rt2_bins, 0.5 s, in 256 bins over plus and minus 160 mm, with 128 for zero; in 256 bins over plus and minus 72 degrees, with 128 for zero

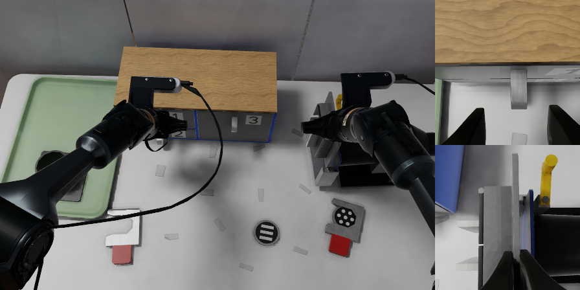R 402 -224 216, 49 4 -87, 8 -100 0, 4. L 433 148 145, 49 0 -87, -1 -100 0, 40. Camera -17 -7 956, 44 1 -90, 3 -100 0

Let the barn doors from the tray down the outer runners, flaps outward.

0 128 128 116 128 128 128 255 128 128 128 128 128 128 154
